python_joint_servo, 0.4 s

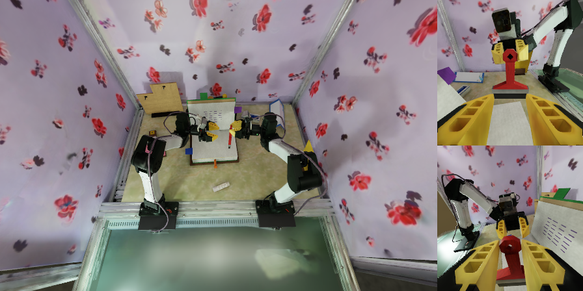R joints 11 89 50 34 -71 4, 335 -81 269, 13 99 -3, 98 -14 -17, 31. L joints -21 111 61 49 77 -1, 345 -1 223, -13 -99 -1, -99 13 3, 46. Camera -167 -2 963, 50 -1 -86, -2 -100 0
right.servo_j([0.196, 1.561, 0.868, 0.589, -1.245, 0.065])
right.gripper.move(0.031)
left.servo_j([-0.364, 1.945, 1.065, 0.861, 1.338, -0.009])
left.gripper.move(0.046)

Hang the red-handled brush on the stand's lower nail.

right.servo_j([0.197, 1.561, 0.868, 0.589, -1.245, 0.066])
right.gripper.move(0.000)
left.servo_j([-0.487, 1.978, 1.119, 0.853, 1.192, -0.020])
left.gripper.move(0.048)
